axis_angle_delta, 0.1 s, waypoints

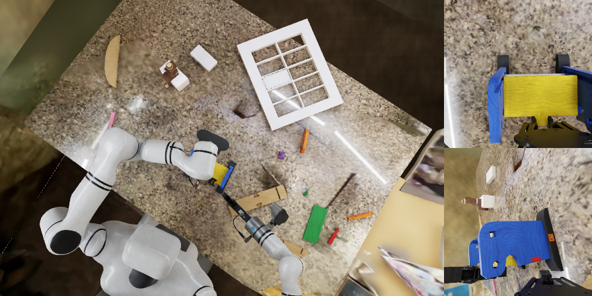R 260 -91 57, 24 83 -50, -13 -49 -86, 3. L 270 2 99, -17 -1 -98, 5 -100 1, 22. Camera 292 -54 1163, 10 5 -99, 48 -88 1

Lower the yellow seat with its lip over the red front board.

right position: 0.0 -0.1 0.0; rotation: 0.40 0.34 0.85 0.7; gripper: 0.4
left position: -0.4 0.0 0.0; gripper: 0.0
